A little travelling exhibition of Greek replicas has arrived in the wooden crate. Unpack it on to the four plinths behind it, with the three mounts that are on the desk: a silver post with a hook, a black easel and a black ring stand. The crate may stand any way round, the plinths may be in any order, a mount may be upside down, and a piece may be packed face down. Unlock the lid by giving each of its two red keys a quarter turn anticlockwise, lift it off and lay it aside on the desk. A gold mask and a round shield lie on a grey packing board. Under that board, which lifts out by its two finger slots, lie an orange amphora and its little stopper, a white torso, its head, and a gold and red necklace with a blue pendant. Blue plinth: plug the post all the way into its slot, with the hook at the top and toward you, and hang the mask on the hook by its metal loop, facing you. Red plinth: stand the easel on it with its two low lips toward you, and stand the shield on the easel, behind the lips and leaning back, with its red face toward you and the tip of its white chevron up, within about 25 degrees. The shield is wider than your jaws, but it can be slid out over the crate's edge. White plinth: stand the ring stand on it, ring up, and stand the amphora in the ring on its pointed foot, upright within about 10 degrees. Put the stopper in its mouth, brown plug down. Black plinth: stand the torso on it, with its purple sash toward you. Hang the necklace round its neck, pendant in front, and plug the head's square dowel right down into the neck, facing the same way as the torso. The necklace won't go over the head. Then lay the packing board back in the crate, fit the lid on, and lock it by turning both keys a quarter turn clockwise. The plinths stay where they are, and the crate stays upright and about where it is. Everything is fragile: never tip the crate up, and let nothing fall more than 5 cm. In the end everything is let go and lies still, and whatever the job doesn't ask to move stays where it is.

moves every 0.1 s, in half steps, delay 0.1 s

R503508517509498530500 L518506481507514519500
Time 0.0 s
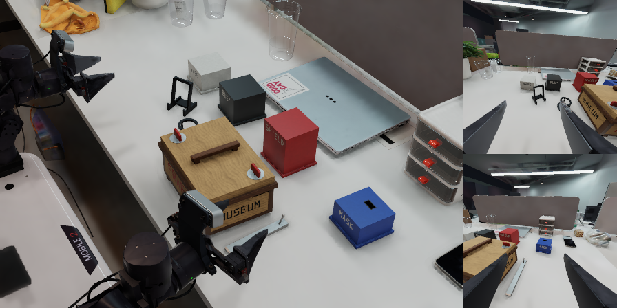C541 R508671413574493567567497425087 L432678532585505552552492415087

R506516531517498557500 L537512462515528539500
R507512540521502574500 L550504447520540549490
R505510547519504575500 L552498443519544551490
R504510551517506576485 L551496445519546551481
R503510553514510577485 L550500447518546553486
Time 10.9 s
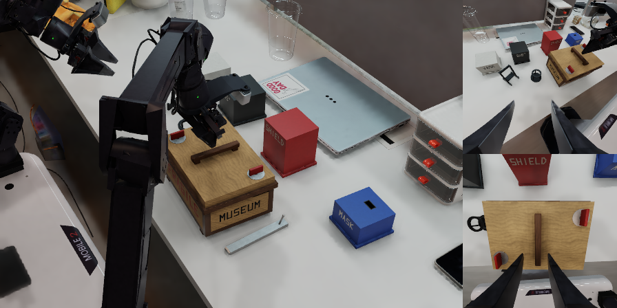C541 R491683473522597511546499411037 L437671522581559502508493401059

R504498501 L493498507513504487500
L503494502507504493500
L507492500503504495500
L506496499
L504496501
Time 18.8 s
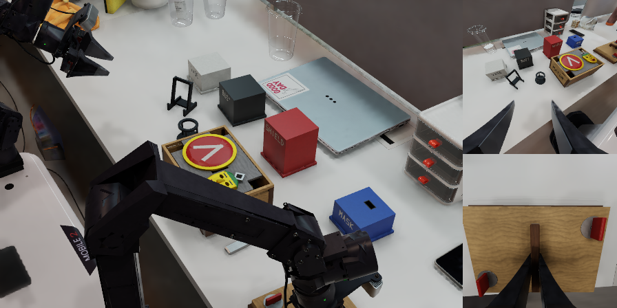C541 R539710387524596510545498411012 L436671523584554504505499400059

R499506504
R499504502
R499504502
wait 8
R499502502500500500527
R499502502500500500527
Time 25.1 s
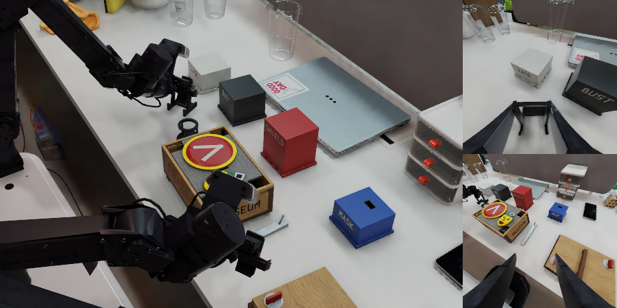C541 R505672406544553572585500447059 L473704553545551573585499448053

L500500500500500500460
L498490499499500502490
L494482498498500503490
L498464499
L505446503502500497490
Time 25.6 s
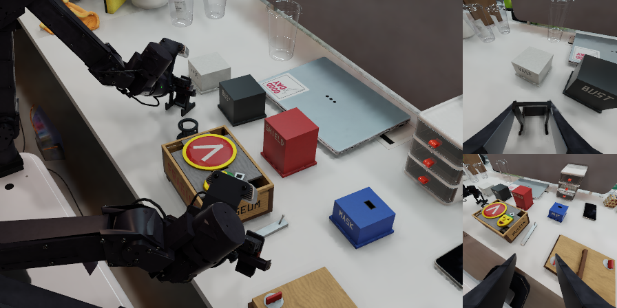C541 R505672406544553572585500447059 L472702552544553572585501448053

L505458503502498494490
L502480501
L499494502
L501492503
L502490504
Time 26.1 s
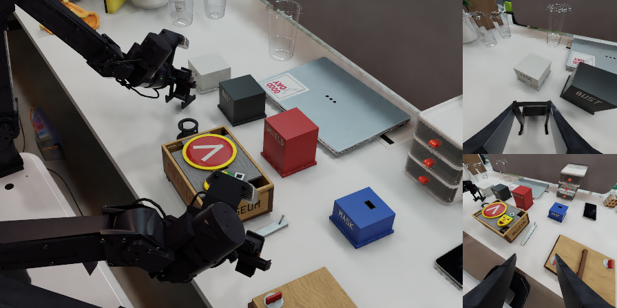C541 R505672406544553572585500447059 L473698553545552572585500448053

L502490504
L502492501
L499494502
L499496502
hold
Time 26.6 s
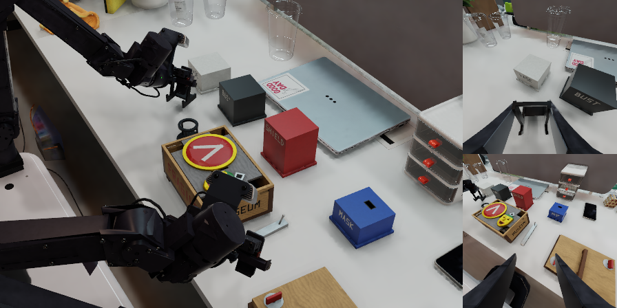C541 R505672406544553572585500447059 L473697553545552573585499448053

hold
hold
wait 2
L511472481499506504490
L521446461499510509490
L544422441499516504490
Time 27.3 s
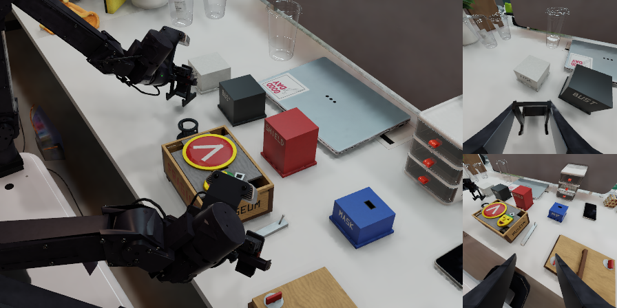C541 R505672406544553572585500447059 L475691550547552572584500446053

L555420431501518503490
L568428423499520502490
L575436420499522502490
L583454418501522503490
L587468416499524504490
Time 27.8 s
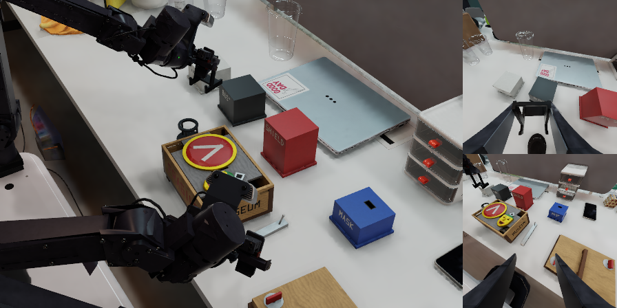C541 R505672406544553572585500447059 L494672532559550563573498432053

L593482415499524504490
L599488417501524503490
L603502417501526503490
L605510418501526503490
L598516428501522503490
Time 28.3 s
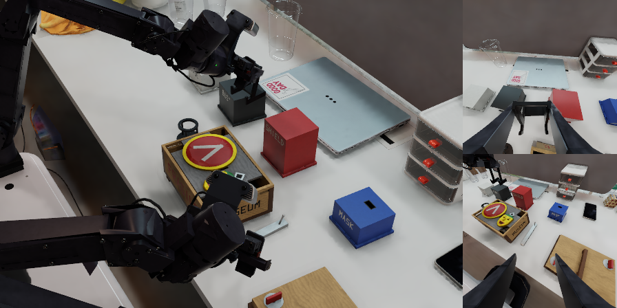C541 R505672406544553572585500447059 L518668512570550552560498420053

L591520436501520503490
L574518453499516502490
L559516465498512499490
L537522481500508500490
L521530490499506502490
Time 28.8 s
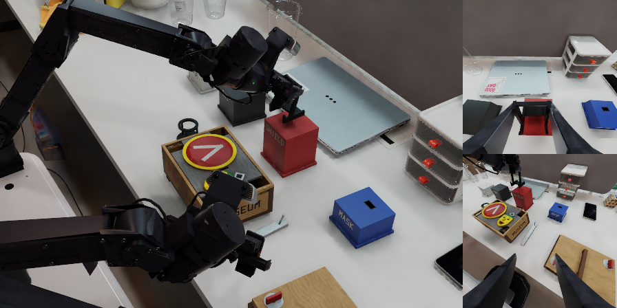C541 R505672406544553572585500447059 L535672503574549546553498415053

L512530496
L511526498
L508516498
L506512494
L504508493
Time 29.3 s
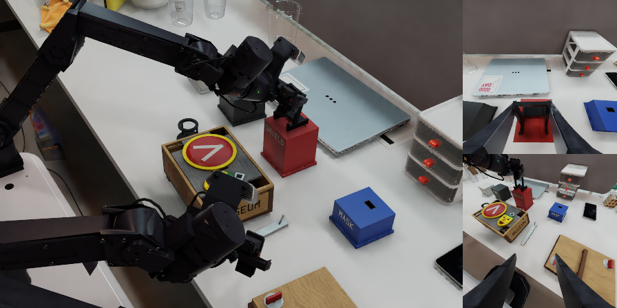C541 R505672406544553572585500447059 L536677504574550545553498415053

L503506495
L502506494
L502506494
L503504495
hold
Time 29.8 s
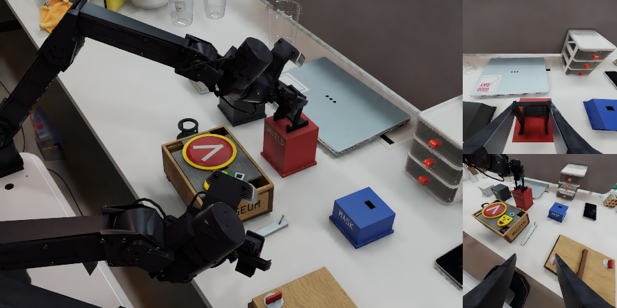C541 R505672406544553572585500447059 L536677503574550544552498415053

hold
hold
hold
L500500500502500501517
L500500500502500501517
L500500500500500500514
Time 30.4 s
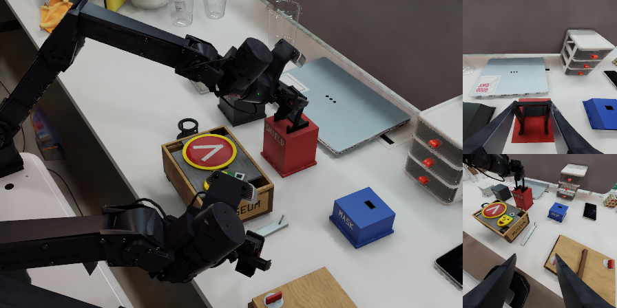C541 R505672406544553572585500447059 L537677503575550544551498414067

hold
hold
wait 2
L482484491
L466468482499500504500
L453450476501506503500
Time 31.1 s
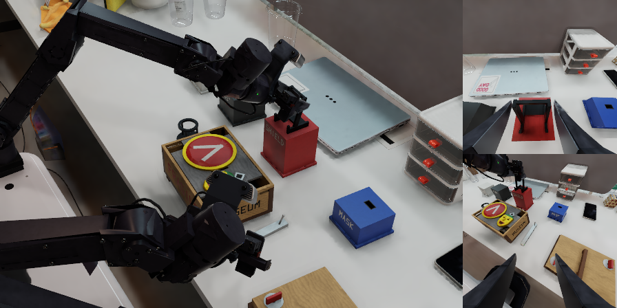C541 R505672406544553572585500447059 L534676501574552543550499414068

L450440478498508499500
L428454493499516502500
L408468501497522505500
L396488515498528503500
L394502526498528499500
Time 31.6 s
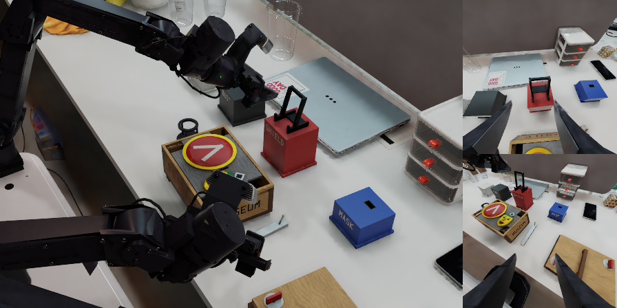C541 R505672406544553572585500447059 L515667500578554532539498408068

L397530532499530497500
L402542536501530496500
L411554537502530494500
L420560538504530491500
L426572535505528489500
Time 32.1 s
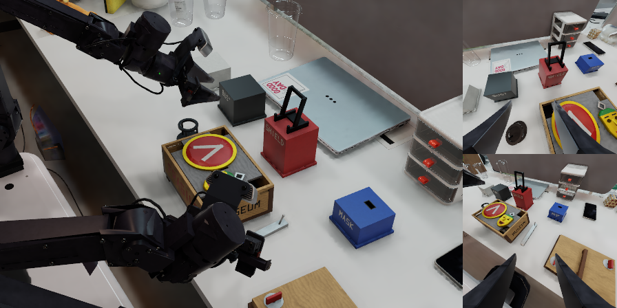C541 R505672406544553572585500447059 L489681511582554515520498402068

L428580536505526489500
L438580531504522491500
L447578525506520492500
L462564513503516495500
L470556509501512498500
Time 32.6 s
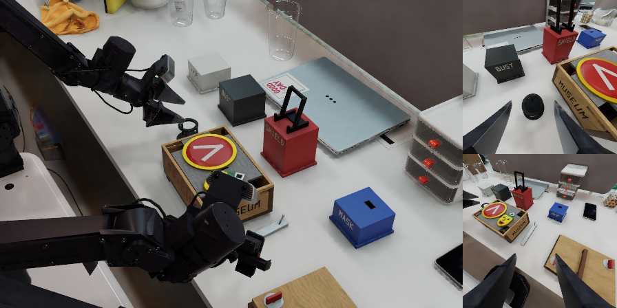C541 R505672406544553572585500447059 L472702519585553505507499400068

L487526501501508496500
L497506498501506496500
L503494495
L501498496
hold
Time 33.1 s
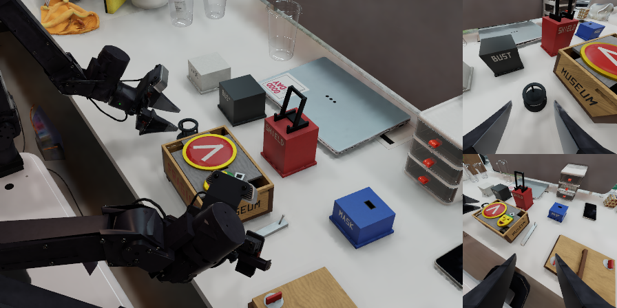C541 R505672406544553572585500447059 L471705520586551503504499400068

hold
L517508499
L532514502
L537514503
L532512502
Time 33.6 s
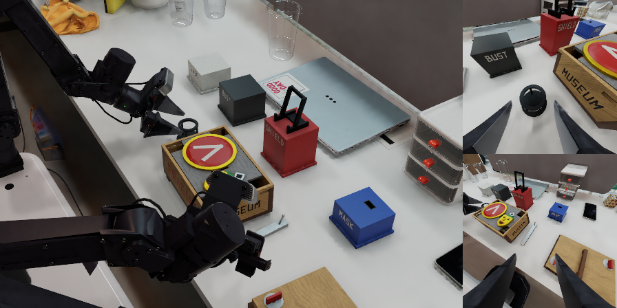C541 R505672406544553572585500447059 L475708519586551501502499400068

L523510501
L518506502
L512502503501498498491
L507500504500498500491
L503498502500498500495
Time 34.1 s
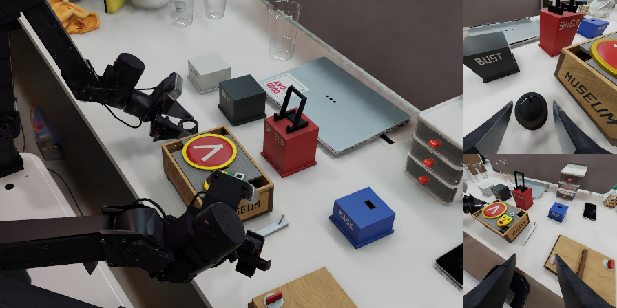C541 R505672406544553572585500447059 L478710519586551501502499400060

hold
hold
hold
L500500500500500500493
L500500500500500500493
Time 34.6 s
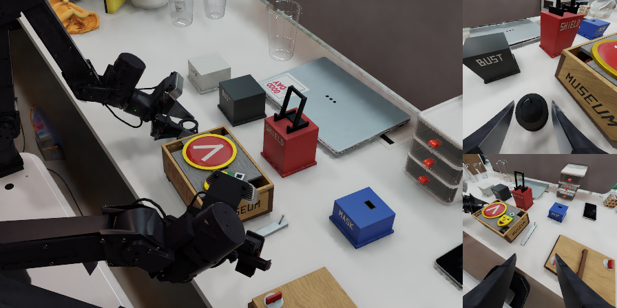C541 R505672406544553572585500447059 L479710519586551502502499400057

hold
hold
hold
hold
L500500500500500500460
L500500500500500500460
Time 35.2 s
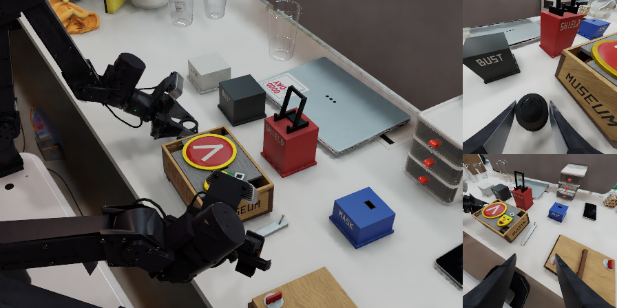C541 R505672406544553572585500447059 L479710519586551502502499400047

L500500500500500500460
L500500500500500500460
L500500500500500500460
L497492501498500503490
L494484498497500505490
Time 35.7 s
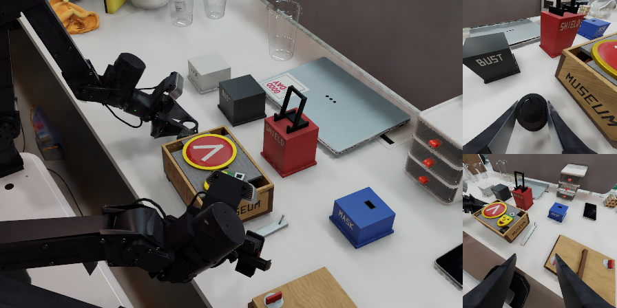C541 R505672406544553572585500447059 L478710519585552501502499400047

L498464499499500502490
L506448502502500494490
L505460503502500494490
L503484502
L502496501
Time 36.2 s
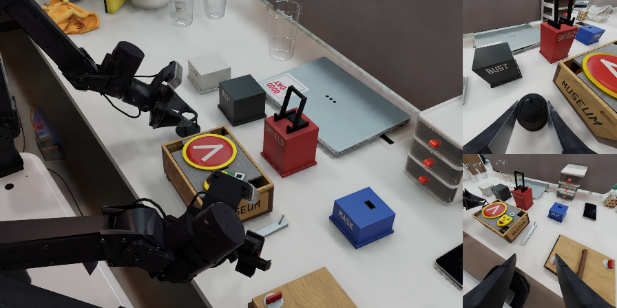C541 R505672406544553572585500447059 L478704519585552501502499400047

L503492502
L503492502
L503492502
L502494501
L503494499
L503494499
L503496499
hold
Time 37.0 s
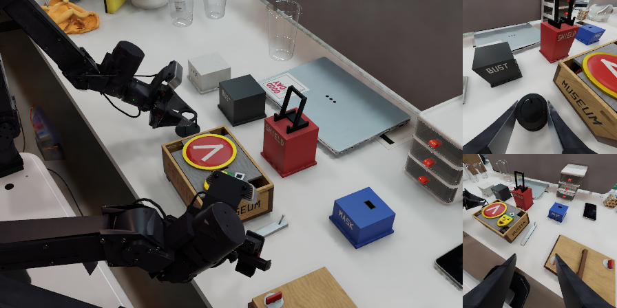C541 R505672406544553572585500447059 L478703519586552502502499400047

hold
hold
hold
L495486526498504506490
L491474549498510511490
L492456581501508510490
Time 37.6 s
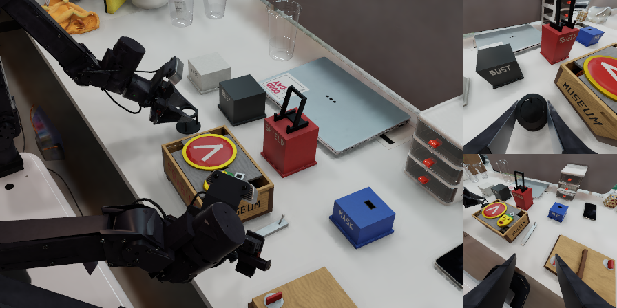C541 R505672406544553572585500447059 L479699525585552500502498400047

L494450592502508508490
L501450604501508506490
L504460609499508504490
L508480611498506503490
L514492615499506502490
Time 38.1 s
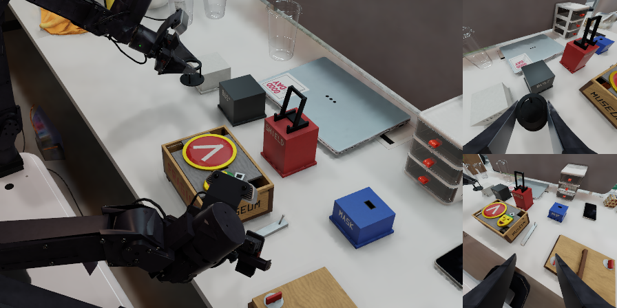C541 R505672406544553572585500447059 L481686553585553500500500400047

L520510607498506499490
L524522598
L523526573498504499490
L521522555499504497490
L516526527
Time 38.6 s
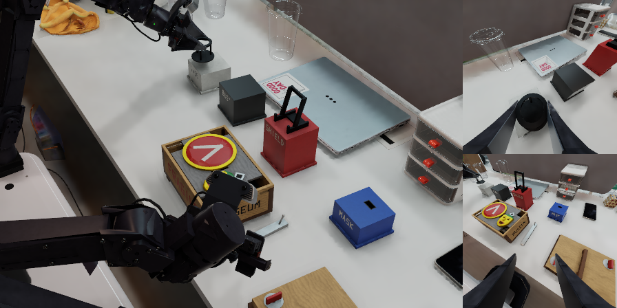C541 R505672406544553572585500447059 L487689577586551499499500400047

L512532508
L508530498
L507524497497502501490
L505514496
L502510494
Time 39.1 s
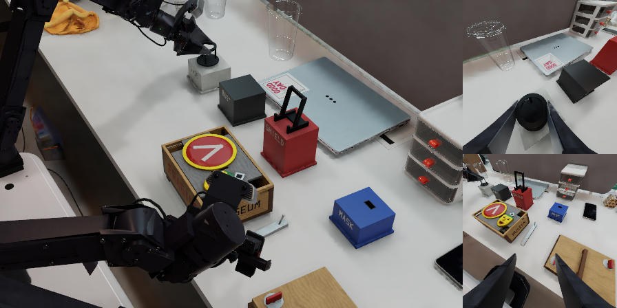C541 R505672406544553572585500447059 L488695579586551499499500400047

L502504494
L502502494
L501502496
L501504496
L501504496
L501502496
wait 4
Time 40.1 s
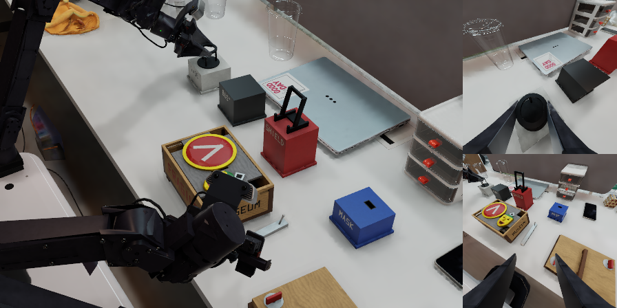C541 R505672406544553572585500447059 L489696579586551498498499400047

L500500500500500500519
L500500500500500500519
L500500500500500500516
hold
hold
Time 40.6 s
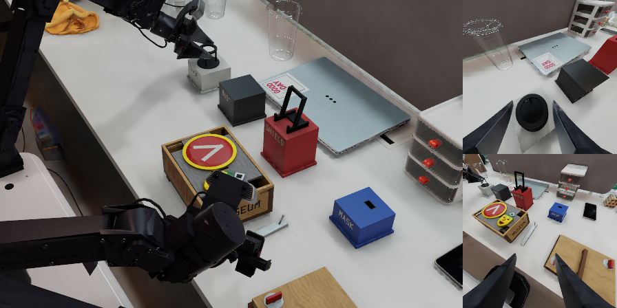C541 R505672406544553572585500447059 L489695579586551497498499400064

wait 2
R499508523486490507500 L479482498
R501516546471480514500 L459462497499502502500
R497518570461470515500 L447450489499500502500
R491518585458462513500 L445450482
R487518599456456509500 L433458448499498502500
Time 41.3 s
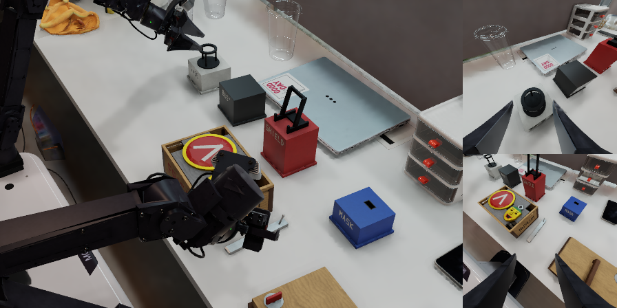C541 R503675420522571567595500469059 L481687577586551498499499400064

R486520604454452508500 L421462421498498503500
R486522604453450502500 L414464402498498503500
R488524600453450498500 L411470395498496503500
R488530598457450493500 L410480390497496505500
R489534596458448491500 L410484390496496507500
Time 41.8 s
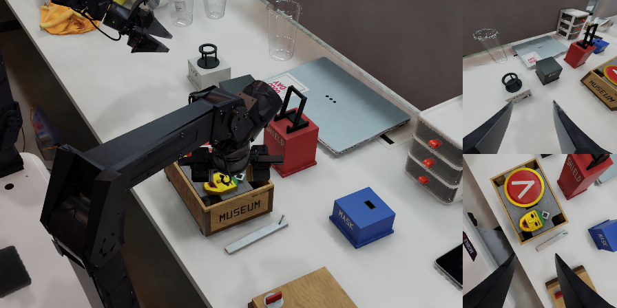C541 R500681448497591540599499510059 L460678554585553499501497400064

R487542592462450489500 L412488391496494507500
R487546588466452489500 L412490391496494507500
R490542565473464489500 L422490400497494505500
R492536545481474492500 L430490410498496503500
R497516515489486495500 L446494433499496504500
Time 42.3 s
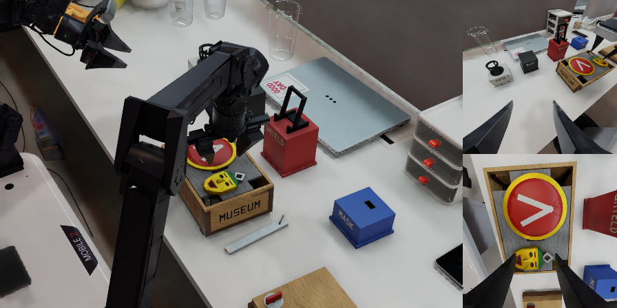C541 R498692469493598517590500543059 L441672529585553502503499400064

R500502500495494497500 L460496452501496503500
R503494492 L478504478
R502496494 L491508492
R502496494 L497510501
R502496494 L499508502
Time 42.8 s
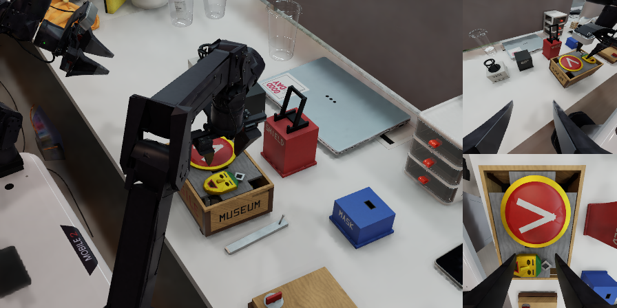C541 R497693470493599515589500545059 L437670522585553504504500400064

R502496494 L499508502
R501496496 L499508502
R501496498 L499506502
hold
hold
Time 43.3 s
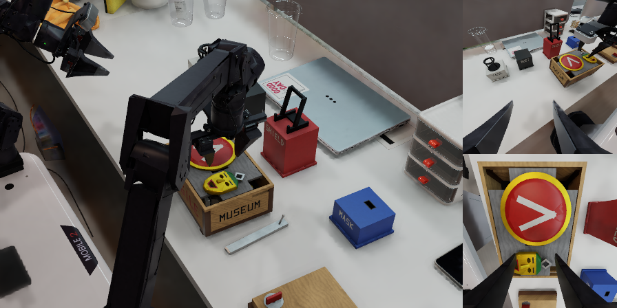C541 R498692469493599514589500545059 L436671523584554504505500400064

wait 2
R500516507
R498534513503500499500
R499544509
R498542503498500499500
R499522502
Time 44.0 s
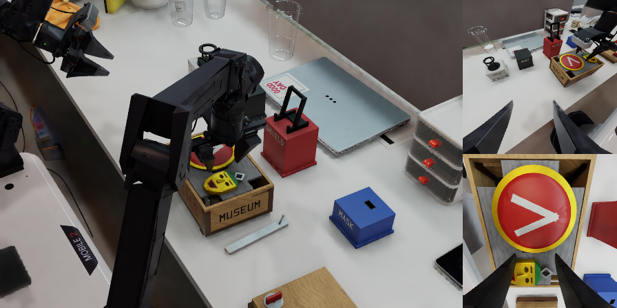C541 R498698470494599514589499545060 L436671523584554504505499400064

R499510502
R499508502
R499508502
R499506502
R499506502
R497506501
R497506501
hold
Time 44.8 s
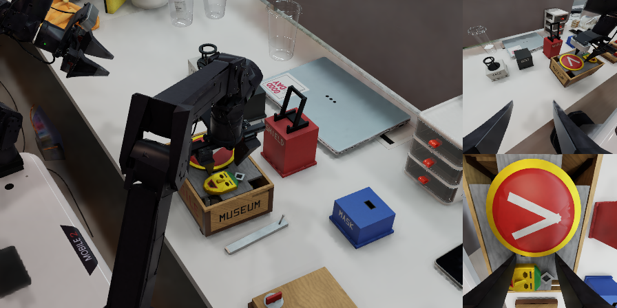C541 R497699470494599514589498546060 L436671523584554504505499400064

hold
R493498510
R487494520499502502500
R482496527
R484496528
R484496528
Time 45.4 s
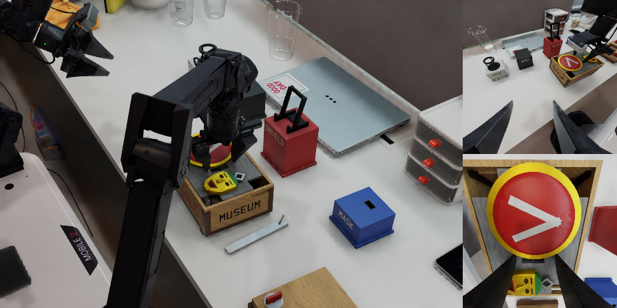C541 R495699474495599513589499545060 L436671523584554504505499400064

R481496528
R481496528
R481494528
R484496528
R484496528503498502500
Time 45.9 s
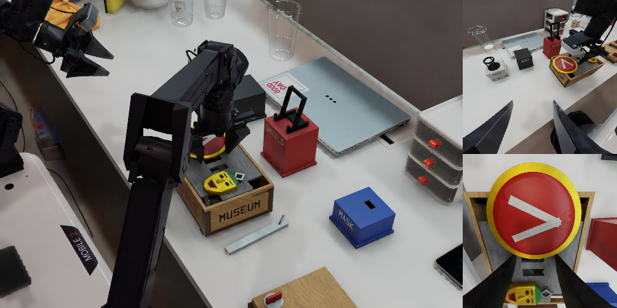C541 R492699480495599513589499545060 L436671523584554504505499400064

R489496517
R493496507
R497488493499498504500
R499482480
R503462481
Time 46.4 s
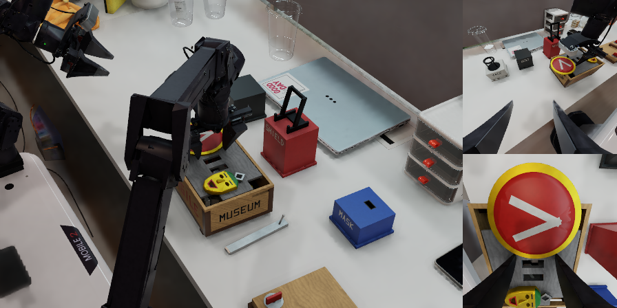C541 R491699481494599512589500545060 L436671523584554504505499400064

R508440488504500501500
R506452494
R501476496
R498490496
R498492499
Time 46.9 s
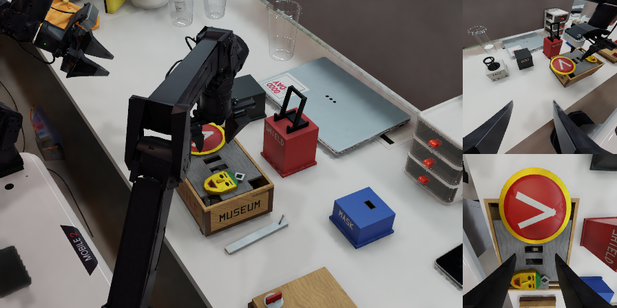C541 R493692480495599514589499545060 L436671523584554504505499400064

R498492499
R498492499
R498494499
R500494500
R501496498
R501496498
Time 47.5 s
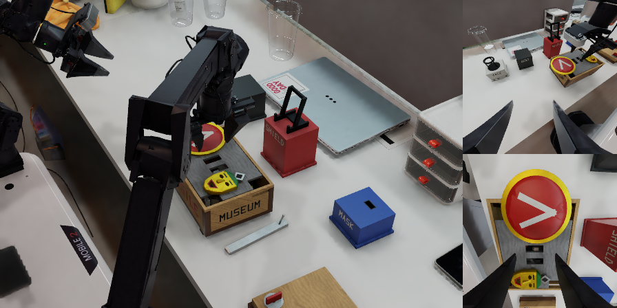C541 R492692480494599514589499545060 L436671523584554504505499400064

hold
hold
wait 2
R503474473509512504500 L509506489479512506500
R509448446521524509500 L520514477460524509500
R521430422529536510500 L534518470447530511495
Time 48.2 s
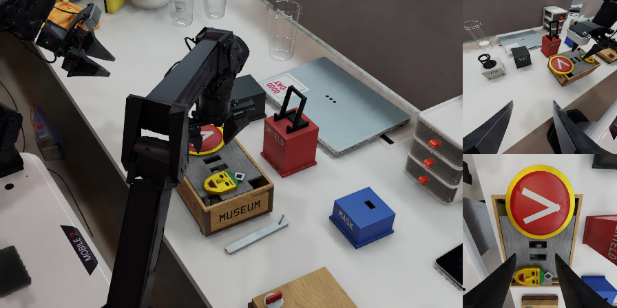C541 R492687473492598519592500540060 L438673522581557492500486401064

R524434410531538511500 L543518471442530512495
R521450401529540510500 L550522471439528512485
R520458398532540509500 L553526471437526511488
R521468396536542507500 L557528468436524513482
R521474396537542506500 L560528468436522513488
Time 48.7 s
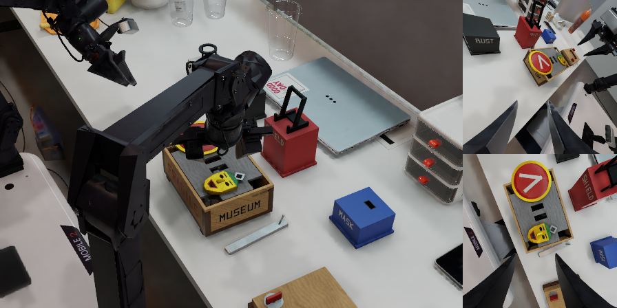C541 R497674446496589545600501508060 L450682517567553448487440421043

R522482395539542502500 L561528466434516516484
R522488395542544499500 L561526466433514518489
R522494399542544494500 L563526470432510519494
R522496406543544490500 L561526473432506522500
R522498421539542488500 L553522478441502523500
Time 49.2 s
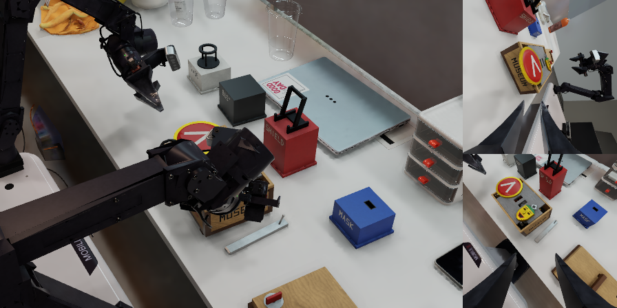C541 R502672418521570568595501470060 L466692511553529420494408462027

R521496430534538484500 L548518482448500523500
R517496449524530485500 L537512488462498518500
R514496464518522488500 L526508491469498513500
R510496485510512492500 L515498496483498508500
R507496497505504496500 L507492497492496502500
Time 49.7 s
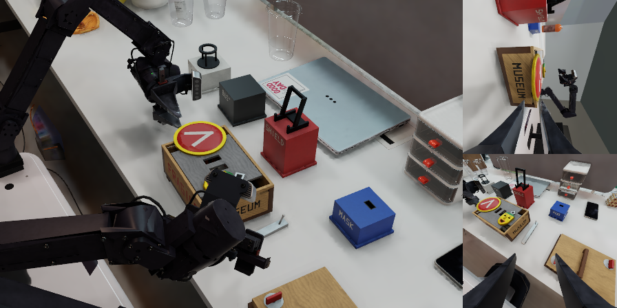C541 R505672406545554571585499447060 L474698508549514414508401488027

R505496503 L503488499
R503498502 L503488499
R504498501 L503486499
R504500501 L503486499
R503498502 L501490498
